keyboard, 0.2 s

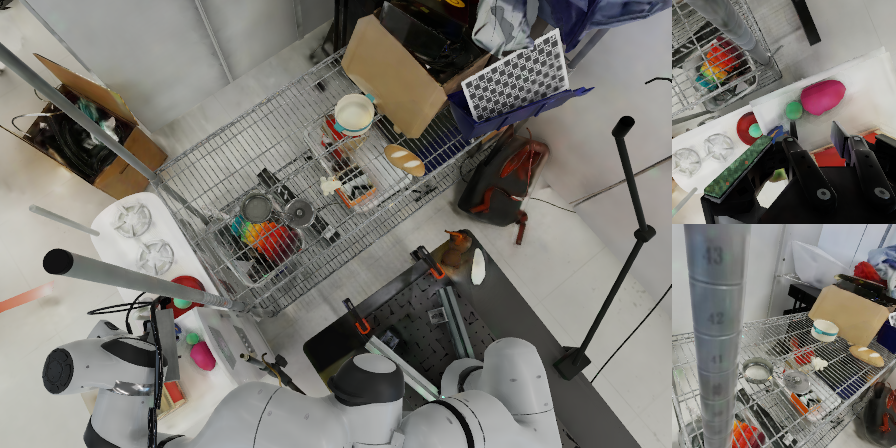R -376 1056 -46, 17 98 6, 19 2 -98, 40. Camera 1271, 0 97 23, 100 0 0

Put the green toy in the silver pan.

> f25 w8 i1 e11 x1
